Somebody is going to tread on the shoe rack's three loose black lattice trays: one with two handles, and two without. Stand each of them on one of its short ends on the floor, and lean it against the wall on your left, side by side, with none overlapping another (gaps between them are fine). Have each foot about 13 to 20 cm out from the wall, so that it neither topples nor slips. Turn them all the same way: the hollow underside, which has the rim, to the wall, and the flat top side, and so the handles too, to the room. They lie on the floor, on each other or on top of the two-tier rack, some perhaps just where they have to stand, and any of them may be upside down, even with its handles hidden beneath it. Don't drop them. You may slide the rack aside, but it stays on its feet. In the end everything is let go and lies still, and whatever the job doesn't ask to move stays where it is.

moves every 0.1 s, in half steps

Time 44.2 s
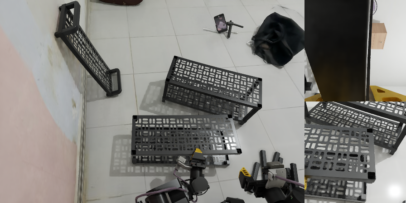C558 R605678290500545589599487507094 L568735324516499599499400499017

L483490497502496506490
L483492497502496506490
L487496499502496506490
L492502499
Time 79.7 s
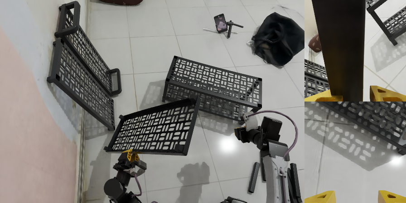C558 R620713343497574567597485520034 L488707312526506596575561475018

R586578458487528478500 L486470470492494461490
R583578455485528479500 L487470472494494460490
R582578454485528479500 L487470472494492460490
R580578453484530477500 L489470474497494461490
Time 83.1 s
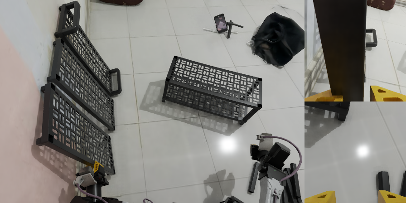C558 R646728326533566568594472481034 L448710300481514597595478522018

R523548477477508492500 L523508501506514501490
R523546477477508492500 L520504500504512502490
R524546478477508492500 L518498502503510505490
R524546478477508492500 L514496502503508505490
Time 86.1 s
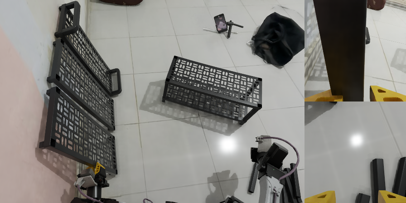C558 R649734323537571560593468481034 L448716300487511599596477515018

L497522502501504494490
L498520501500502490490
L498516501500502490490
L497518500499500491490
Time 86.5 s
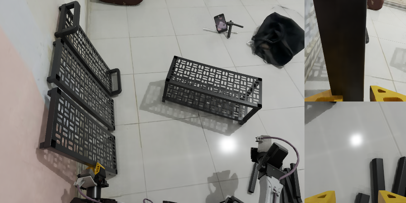C558 R649734323538571560592467480034 L448717301489510599596476513018

L497522500497498490539
L494526499496496488539
L492526499496496488528
L492524499496494491500
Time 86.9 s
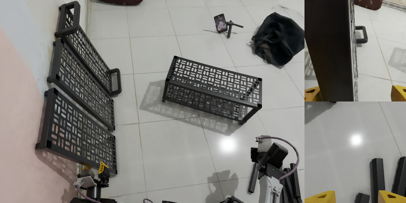C558 R649734323538571560592467480034 L448717301490510599596474513053

L493522487497488492500
L497520478497480492500
L498518462497470492500
L497516455497464492500
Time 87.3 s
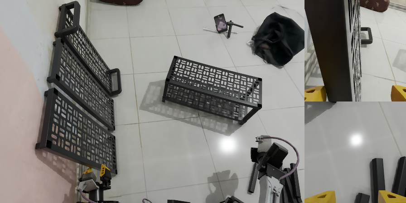C558 R649734323538571560592467480034 L450718297482510598595476520053

L495516452497462492500
L493516456497464492500
L490518468497474490500
L491520474497476490500
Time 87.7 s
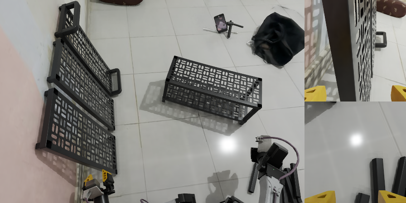C558 R649734323538571560592467480034 L451716291469509595592477532053

L495520476497478490500
L499518478497478492500
L498518480498480494500
L498520480497480492500
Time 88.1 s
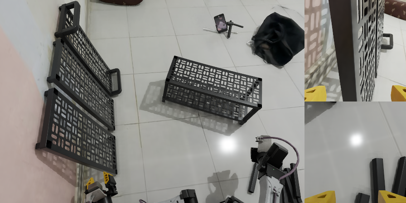C558 R649734323538571560592467480034 L453717288461509592588476540053

L498522480499480491500
L499518481498482494500
L495518486498486494500
L493518490498492494500
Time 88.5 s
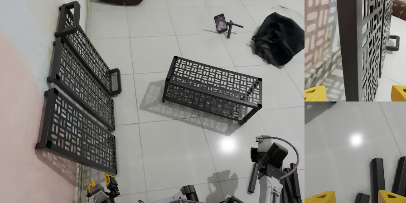C558 R649734323538571560592467480034 L454717286455510589586475545053

L493518493498494494500
L491516494498494494500
L491516494498494494500
L491516494498494494500
L491516494498494494500
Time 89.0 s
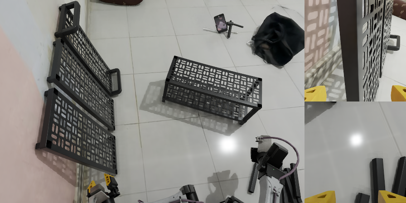C558 R649734323538571560592467480034 L454717286455510589586476546053

L491516494500494493500
L491516494500494493500
L491516494500494493500
L491516494500494493500
L491516494500494493500
L491516494500494493500
L491516494500494493500
L492512496500494493500
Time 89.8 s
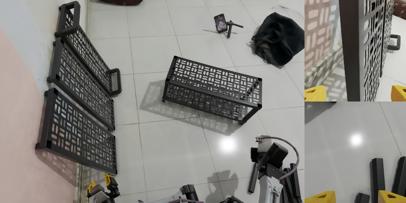C558 R649734323538571560592467480034 L454718286455510589585475546053

L492510496498496494500
L495508496499496496500
L495506496
L495502496
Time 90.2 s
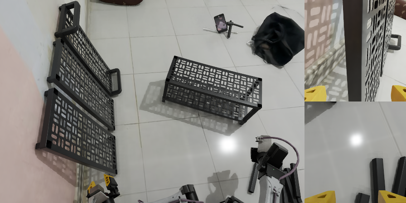C558 R649734323538571560592467480034 L453719286454511588584474547053

L496502498
L496502498
L496504498
L496502498
L496504498
L496504498
L496504498
L496504498
L496504498
L496504498
L497502500
hold
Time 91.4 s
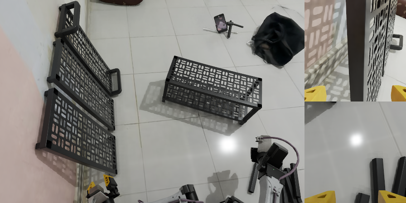C558 R649734323538571560592467480034 L453719285454511588584474548053

hold
hold
hold
hold
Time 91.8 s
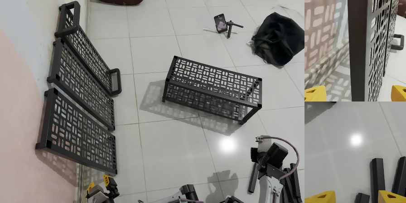C558 R649734323538571560592467480034 L453719285453511588584474548053

done
